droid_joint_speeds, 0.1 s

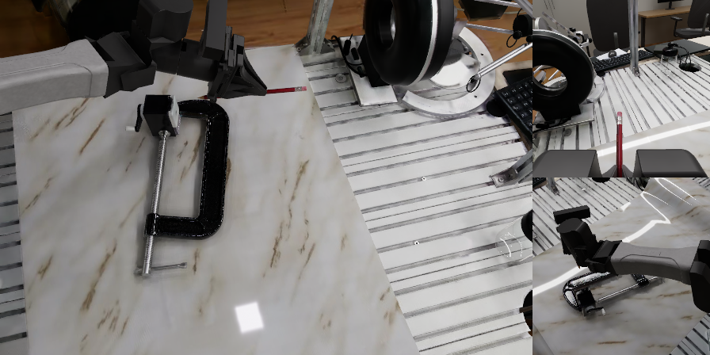R joints 24 138 116 2 37 16, 639 179 165, 93 -24 -27, -27 -96 -8, 5. Camera 482 -291 819, 17 42 -89, 96 -25 7

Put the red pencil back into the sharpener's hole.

[0.04, 0.18, 0.06, -0.14, -0.03, 0.12, 1.00]
